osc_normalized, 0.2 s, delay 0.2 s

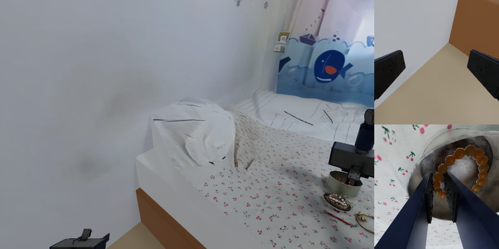R 620 -626 48, 7 -22 -97, 71 69 -11, 14. L 572 388 -200, 73 1 -68, 1 -100 -1, 86. Base. Camera 107 -1 561, 90 0 -44, 0 -100 0

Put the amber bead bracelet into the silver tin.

[0.004, -0.001, -0.002, 0.000, 0.000, 0.000, 0.33, 0.000, 0.000, 0.000, 0.000, 0.000, 0.000, -1.00, 0.000, 0.000, 0.000]
